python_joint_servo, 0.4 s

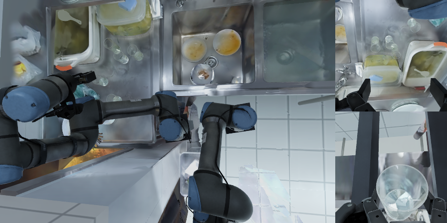R joints 72 -139 -97 -96 89 -2, -289 57 294, 84 -26 -47, 29 96 -1, 64. L joints 0 -142 58 2 -63 89, 253 413 955, 45 12 -88, 0 99 14, 88. Camera 13 -7 1575, 8 19 -98, -16 -97 -20
right.servo_j([1.251, -2.418, -1.701, -1.670, 1.555, -0.030])
right.gripper.move(0.064)
left.servo_j([0.004, -2.482, 1.019, 0.028, -1.103, 1.559])
left.gripper.move(0.088)

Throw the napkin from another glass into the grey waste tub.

right.servo_j([1.196, -1.989, -1.990, -1.572, 1.616, -0.024])
right.gripper.move(0.024)
